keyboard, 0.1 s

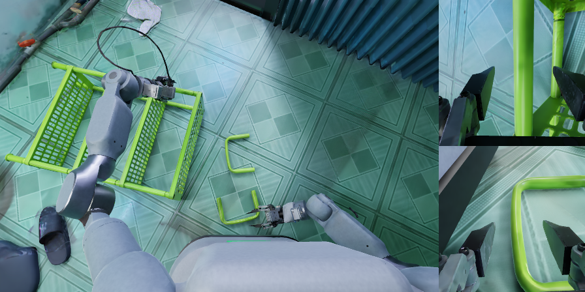R 133 1052 -49, -83 53 -16, -20 -1 98, 49. L -194 897 489, 37 83 41, -19 50 -84, 58. Camera 1103, 0 97 26, 100 0 0

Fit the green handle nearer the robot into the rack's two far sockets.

R> a9 f8 s2 x7 L> d3 f8 w4 x8
